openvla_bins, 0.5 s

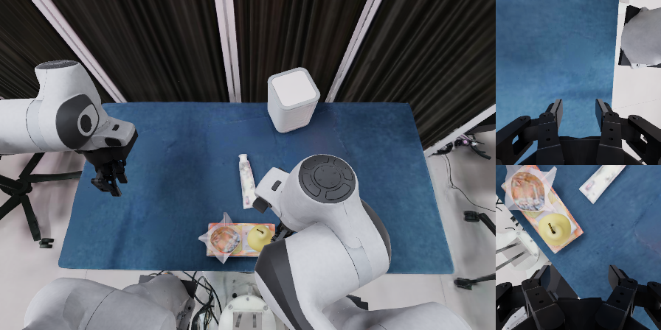R 98 138 630, 0 37 93, 59 -75 30, 70. L -348 53 713, 1 73 68, -1 68 -73, 40. Camera 863, -2 -36 -93

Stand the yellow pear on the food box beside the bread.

152 89 115 128 128 128 211 128 128 128 128 128 128 120
